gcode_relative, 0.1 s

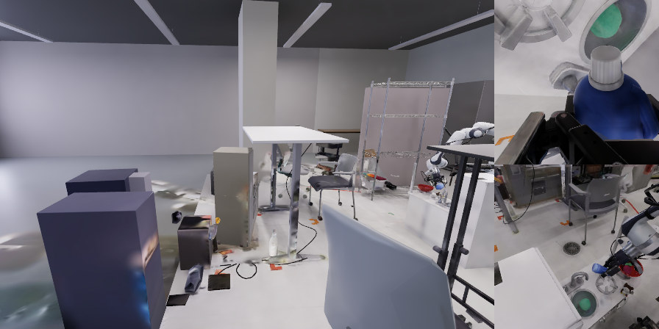R 615 41 143, 12 71 -70, -64 59 49, 68. Camera 2762 2234 971, -4 -97 -24, -100 5 0

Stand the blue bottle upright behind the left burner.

G91 G1 X7.5 Y2.0 Z-0.2 A2.2 B3.9 C-7.0 S28.1
